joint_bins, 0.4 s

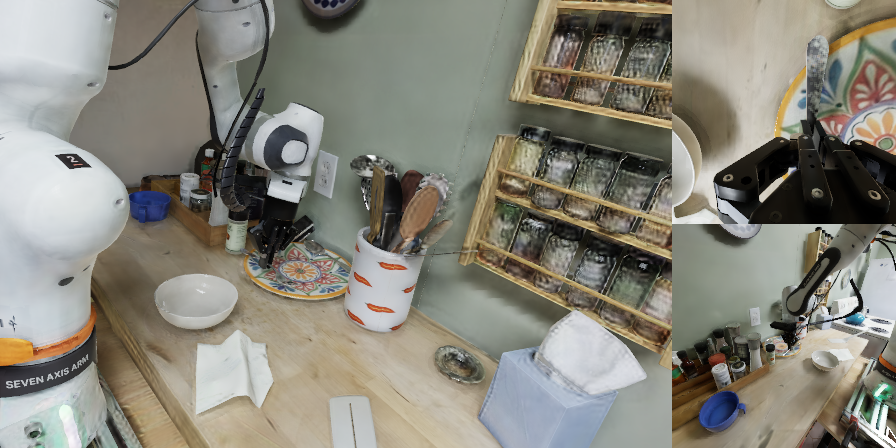R joints 13 10 4 -138 5 142 99, 443 145 43, -14 3 -99, 99 5 -14, 8. Camera -84 -513 495, 69 62 -37, 71 -68 17

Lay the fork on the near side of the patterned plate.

126 128 130 128 128 127 127 1
